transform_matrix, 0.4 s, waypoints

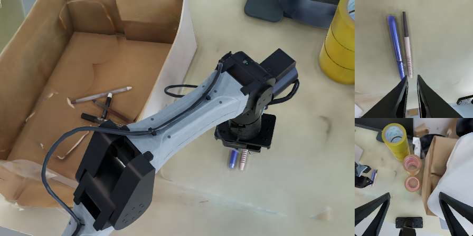R 274 -352 310, 50 1 -87, 0 -100 -1, 98. L 305 -33 43, -10 -6 -99, -21 -97 8, 21. Camera 0 -1 855, 41 12 -90, 5 -99 -11
right matrix: 0.867 -0.003 0.498 0.274 -0.006 -1.000 0.005 -0.352 0.498 -0.008 -0.867 0.310; gripper: 0.098
left matrix: 0.972 -0.212 -0.097 0.305 -0.218 -0.974 -0.056 -0.033 -0.083 0.076 -0.994 0.043; gripper: 0.021

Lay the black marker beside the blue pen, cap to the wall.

right matrix: 0.867 -0.003 0.498 0.274 -0.007 -1.000 0.005 -0.352 0.498 -0.008 -0.867 0.310
left matrix: 0.985 0.131 0.110 0.313 0.149 -0.972 -0.179 0.005 0.084 0.193 -0.978 0.193; gripper: 0.026
